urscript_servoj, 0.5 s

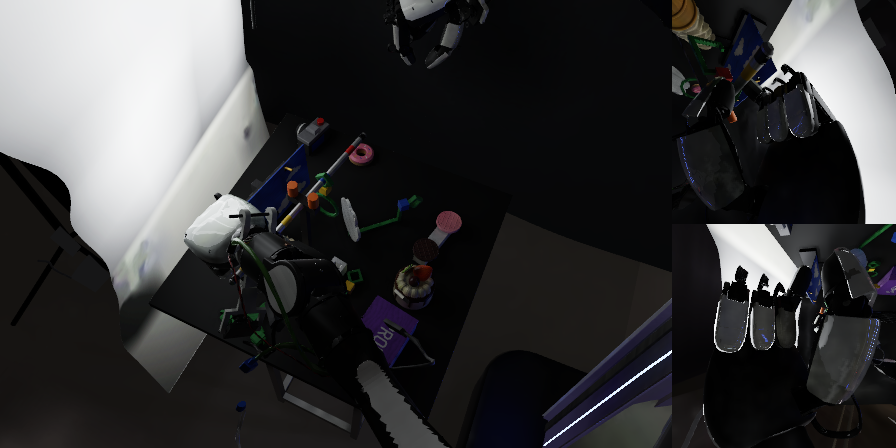R joints 17 -29 58 9 -39 -79, 428 -290 203, -12 56 -82, -98 -21 -1, 16, tips 36 92 69, 38 51 74, 22 74 7, 37 72 -7, 50 71 -23. L joints 4 -59 69 37 20 12, 521 133 159, -9 -56 -82, 99 -13 -2, 9, tips 25 -87 75, 25 -51 77, 19 -76 9, 34 -74 0, 49 -77 -18. Camera 273 443 832, 21 -50 -84, -92 -40 0
servoj([0.2994, -0.4998, 1.0132, 0.1596, -0.6802, -1.3859]) # right
rq_move(211) # right
set_thumb([0.036, 0.092, 0.069]) # right
set_index([0.038, 0.051, 0.074]) # right
set_middle([0.022, 0.074, 0.007]) # right
set_ring([0.037, 0.072, -0.007]) # right
set_little([0.050, 0.071, -0.023]) # right
servoj([0.0781, -1.0269, 1.1967, 0.6489, 0.3525, 0.2156]) # left
rq_move(230) # left
set_thumb([0.025, -0.087, 0.075]) # left
set_index([0.025, -0.051, 0.077]) # left
set_middle([0.019, -0.076, 0.009]) # left
set_ring([0.034, -0.074, 0.000]) # left
set_little([0.049, -0.077, -0.018]) # left

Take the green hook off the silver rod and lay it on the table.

rq_move(197) # right
set_thumb([0.036, 0.091, 0.069]) # right
servoj([0.0734, -1.0700, 1.1833, 0.7233, 0.3749, 0.1374]) # left
rq_move(255) # left
set_thumb([0.025, -0.088, 0.075]) # left
set_index([0.025, -0.051, 0.076]) # left
